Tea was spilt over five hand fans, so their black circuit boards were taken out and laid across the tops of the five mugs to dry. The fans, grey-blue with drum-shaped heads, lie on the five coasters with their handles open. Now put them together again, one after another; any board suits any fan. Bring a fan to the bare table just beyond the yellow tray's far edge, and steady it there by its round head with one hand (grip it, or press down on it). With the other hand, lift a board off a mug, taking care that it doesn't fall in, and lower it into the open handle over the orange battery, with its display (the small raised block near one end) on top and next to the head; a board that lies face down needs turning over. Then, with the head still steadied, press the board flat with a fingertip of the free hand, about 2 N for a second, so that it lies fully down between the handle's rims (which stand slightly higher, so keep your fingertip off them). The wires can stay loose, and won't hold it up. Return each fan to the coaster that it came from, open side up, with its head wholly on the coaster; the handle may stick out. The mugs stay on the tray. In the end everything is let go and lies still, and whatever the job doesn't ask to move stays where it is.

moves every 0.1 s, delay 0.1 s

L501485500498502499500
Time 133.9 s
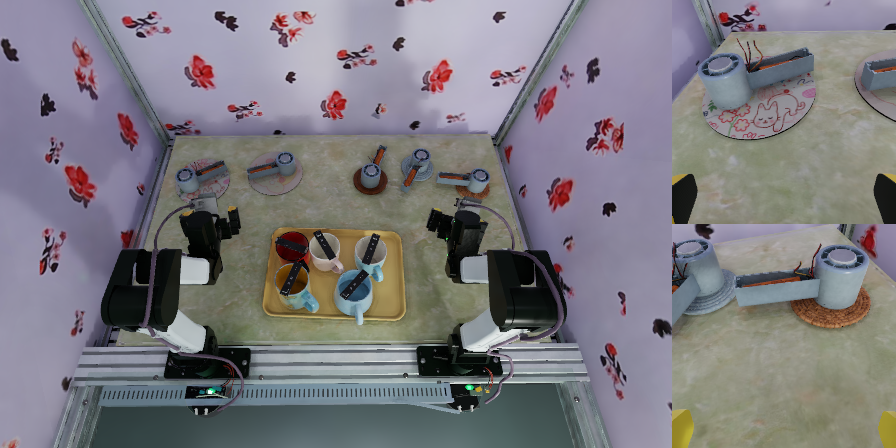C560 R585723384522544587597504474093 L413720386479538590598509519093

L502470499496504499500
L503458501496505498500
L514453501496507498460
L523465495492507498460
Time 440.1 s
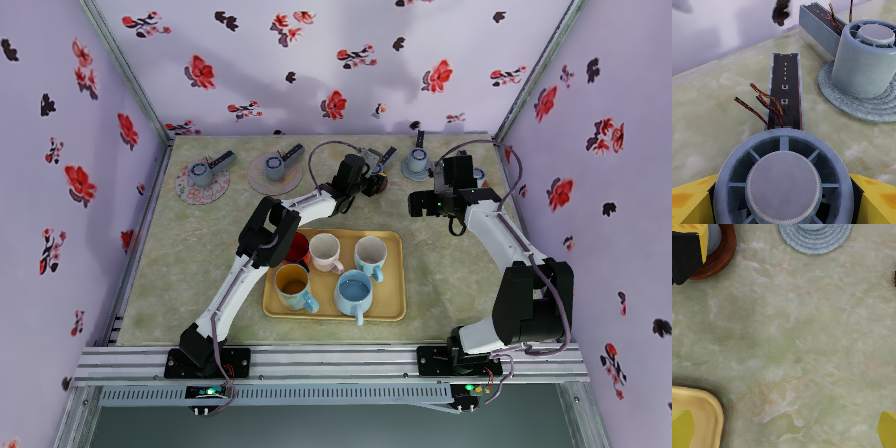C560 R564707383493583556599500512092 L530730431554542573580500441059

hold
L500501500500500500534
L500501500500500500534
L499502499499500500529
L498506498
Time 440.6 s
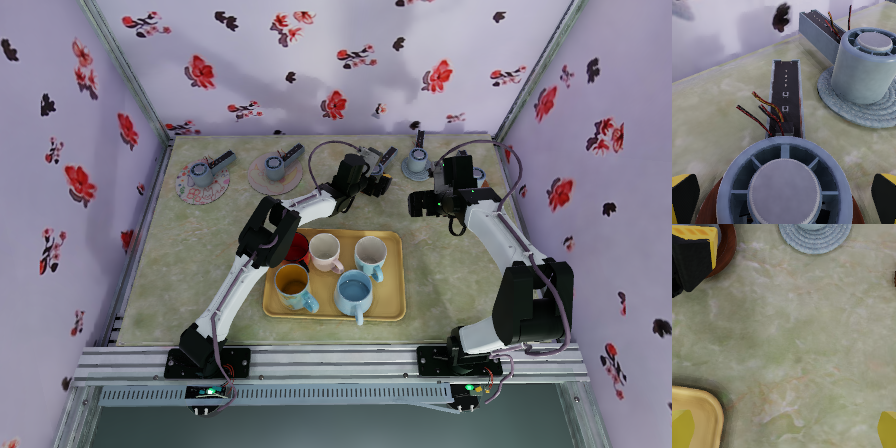C560 R564707383493583556599500512092 L530729431554540574580500441091

L498507498498500502500
L498507498498500502500
L498507498497500502500
L498507498498500502500
L498507498
L496486494
L493466490
L489453485
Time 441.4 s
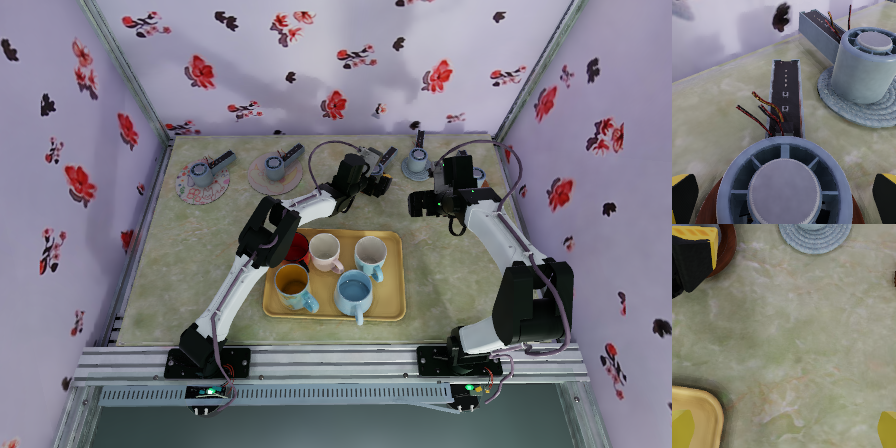C560 R564707383493583555599500512092 L530730431554542573580500441092

L487440482
L487436481
L487444481
L486459480
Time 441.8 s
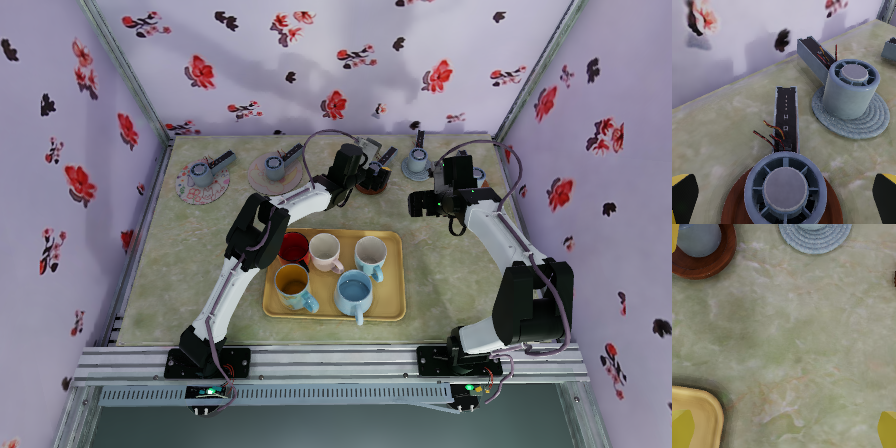C560 R564707383493583555599500512092 L527714427554541573580500441092

L487469480
L490482484497500502500
L493489489
L495495492
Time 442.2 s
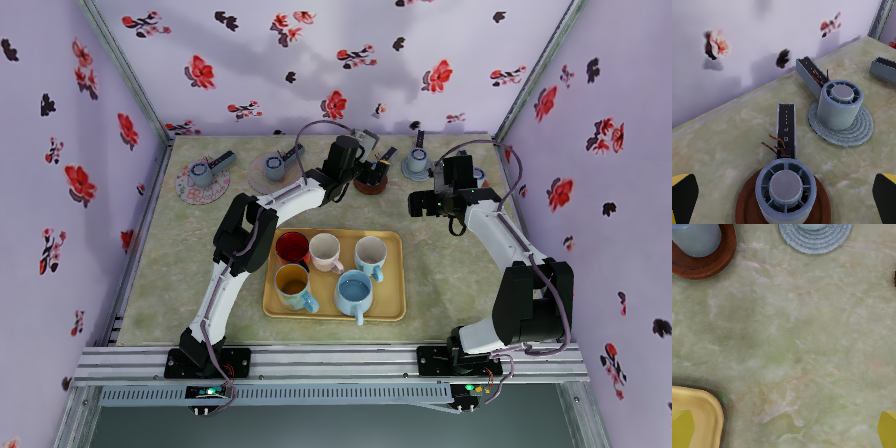C560 R564707383493583555599500512092 L525705424554541573580500441092

L495497492
L496495493
L496495493
L497493495
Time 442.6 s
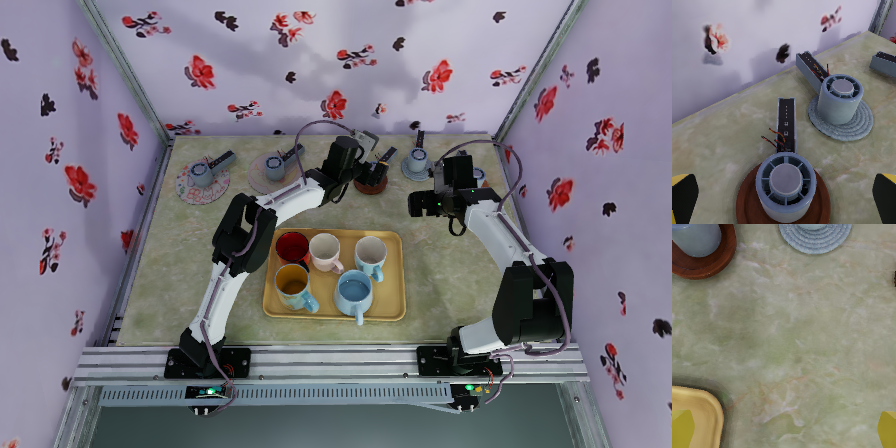C560 R564707383493583555599500512092 L524706423554543573580500441092

L499491497
L500493498
L500498499
L500502499
